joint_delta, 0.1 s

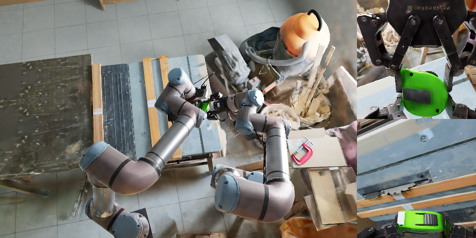R joints 58 -108 135 -116 -46 -92, 434 -201 211, 35 60 -72, -86 50 -1, 64. L joints 39 -68 90 -120 -111 -111, 447 -179 201, -18 -32 -93, -87 50 0, 64. Camera -69 95 1512, 35 -11 -93, -30 -95 0

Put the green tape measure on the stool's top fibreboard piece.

R500500500500500500460 L501499501497497501514
